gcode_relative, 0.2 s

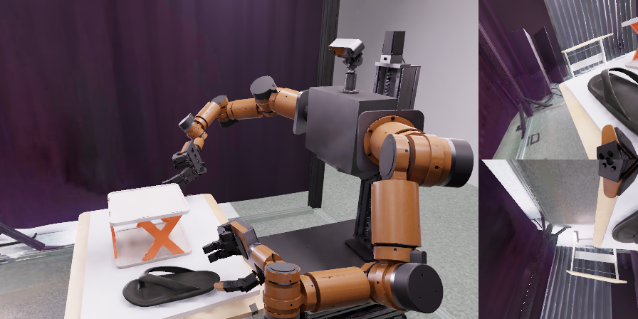R 684 -356 99, 78 -27 -57, -56 -71 -43, 115, tips -95 -58 161, -151 -178 143, -128 -201 141, -37 -90 43, -19 -109 35. L 663 316 82, 86 2 -51, 19 -94 28, 115, tips -95 59 160, -151 180 143, -127 202 141, -37 90 43, -18 109 36. Base. Camera 859 1120 729, -30 -89 -34, -95 32 0

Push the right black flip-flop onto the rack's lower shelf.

T1 G91 G1 X6.5 Y3.6 Z-1.3 A-4.2 B-0.1 C2.8 S114.2
T2 G91 G1 X2.6 Y-4.3 Z-3.1 A-0.5 B0.5 C0.0 S114.4
M100 (base) 0.0 0.0 -0.1
